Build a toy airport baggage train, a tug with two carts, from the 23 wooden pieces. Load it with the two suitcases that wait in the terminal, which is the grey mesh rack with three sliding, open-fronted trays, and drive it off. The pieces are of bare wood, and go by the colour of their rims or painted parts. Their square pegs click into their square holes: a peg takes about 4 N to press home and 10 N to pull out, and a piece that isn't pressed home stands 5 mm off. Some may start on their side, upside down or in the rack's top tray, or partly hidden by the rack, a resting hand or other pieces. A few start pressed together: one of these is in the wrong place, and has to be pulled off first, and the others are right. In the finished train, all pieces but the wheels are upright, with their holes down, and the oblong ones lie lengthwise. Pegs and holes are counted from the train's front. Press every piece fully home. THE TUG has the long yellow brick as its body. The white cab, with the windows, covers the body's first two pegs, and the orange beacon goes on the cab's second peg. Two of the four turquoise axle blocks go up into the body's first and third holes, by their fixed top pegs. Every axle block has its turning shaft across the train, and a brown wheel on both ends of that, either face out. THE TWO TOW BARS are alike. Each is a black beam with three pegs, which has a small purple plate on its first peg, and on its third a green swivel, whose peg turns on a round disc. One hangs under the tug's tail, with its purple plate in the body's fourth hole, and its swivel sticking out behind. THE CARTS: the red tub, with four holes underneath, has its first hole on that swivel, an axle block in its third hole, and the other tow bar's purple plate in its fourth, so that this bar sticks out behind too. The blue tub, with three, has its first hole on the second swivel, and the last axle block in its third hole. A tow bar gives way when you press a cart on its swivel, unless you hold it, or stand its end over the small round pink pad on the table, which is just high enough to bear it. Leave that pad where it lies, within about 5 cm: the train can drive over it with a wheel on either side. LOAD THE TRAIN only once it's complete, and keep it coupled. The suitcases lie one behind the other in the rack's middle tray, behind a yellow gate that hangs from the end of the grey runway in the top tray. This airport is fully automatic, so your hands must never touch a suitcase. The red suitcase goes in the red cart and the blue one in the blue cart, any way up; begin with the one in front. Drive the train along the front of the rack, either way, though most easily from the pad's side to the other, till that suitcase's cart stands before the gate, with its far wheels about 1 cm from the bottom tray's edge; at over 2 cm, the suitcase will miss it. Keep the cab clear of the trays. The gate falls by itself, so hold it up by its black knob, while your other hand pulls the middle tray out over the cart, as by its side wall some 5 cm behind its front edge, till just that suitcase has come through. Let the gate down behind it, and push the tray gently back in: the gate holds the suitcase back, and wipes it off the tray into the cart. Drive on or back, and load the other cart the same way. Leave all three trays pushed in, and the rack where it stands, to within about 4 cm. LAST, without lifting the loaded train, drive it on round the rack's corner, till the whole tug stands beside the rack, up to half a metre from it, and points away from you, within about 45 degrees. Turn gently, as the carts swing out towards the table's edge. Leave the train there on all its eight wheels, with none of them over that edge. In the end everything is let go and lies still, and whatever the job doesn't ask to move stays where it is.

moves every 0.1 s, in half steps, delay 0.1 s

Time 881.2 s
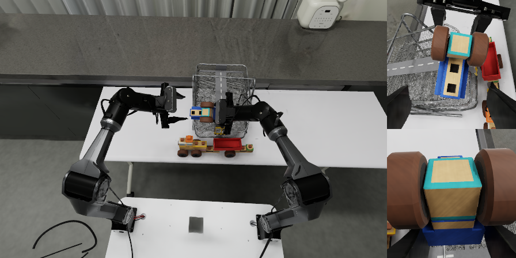C558 R514670373431559542506447585052 L490653366577557528500543410071

R480480481492494517490 L520532516503504506500
R481480479493494516490 L520530514503504503500
R481478479493494516490 L520528514503504503500
R483478481493496516490 L517530514502504504500
R483478481492496514490 L516532512502504504500
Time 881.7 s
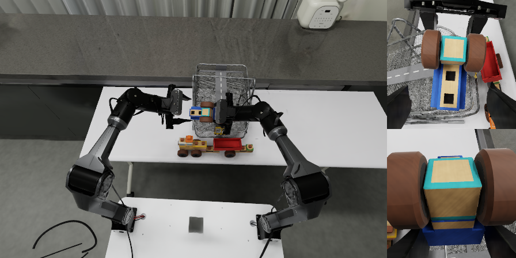C558 R514670373429558541507448585052 L494657367578558524493546411071

R484478479493494513490 L516530512502504504500
R484478479493496513490 L516528512502504504500
R481478479493496513490 L513526510
R481478479493496513490 L509518511
R481478479493496513490 L504514510
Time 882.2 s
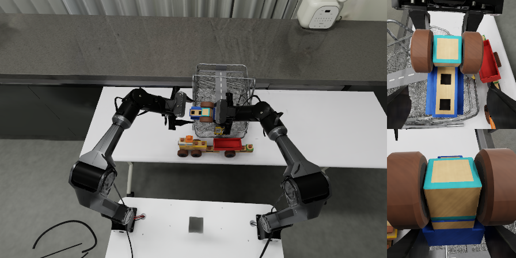C558 R514671373429558541507449586052 L497660367578559521489546412071

R481478479495494514490 L504514510
R481476479495494514490 L504512510
R484480482495496511490 L502512510
R487482482496496510490 L502512510
R487482482496496510490 L502512510
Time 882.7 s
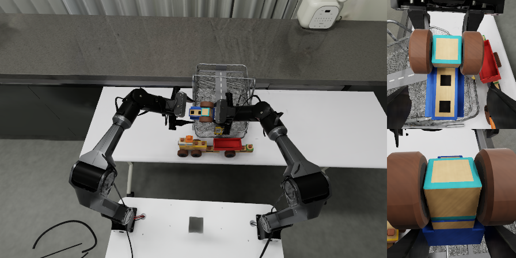C558 R513670373428557540508450586052 L497660367578559521489547412071

R487482482496496510490 L502512510
R487482482496496510490 L502514510
R487482482496496510490 L503512508
R488484486497496509490 L502510504
R493488490497496506490 L501508501
R494492494 L500508503
R497494497 L501508501
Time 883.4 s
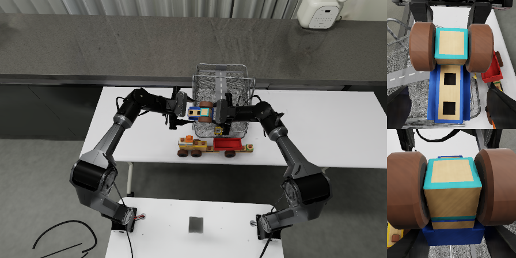C558 R512669371426555538508452587052 L497661368578559522489547412071

R499494499 L501508501
R499494499 L501508501
R499494501 L500508503
R499494501 L500508503
R499494501 L500506500
R499494501 L500506500
R499494501 L500506500
R500494500 L499506501
L499506501
L499506501
